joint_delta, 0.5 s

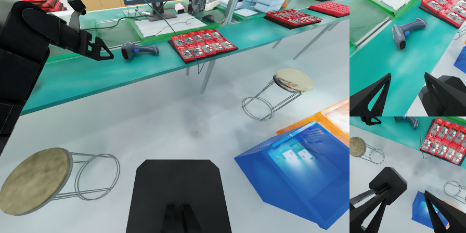R joints -128 45 88 -106 -121 -22 87, 482 -139 329, 21 31 -93, 72 -69 -6, 79. L joints 46 -53 -28 102 67 4 -75, 618 303 96, 60 -29 -74, -44 -90 0, 74. Torso joints 180. Base. Camera 217 25 305, 50 0 -87, 0 -100 0

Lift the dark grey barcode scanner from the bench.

R500500500500500500500501 L500500500500500500500501 B517482516
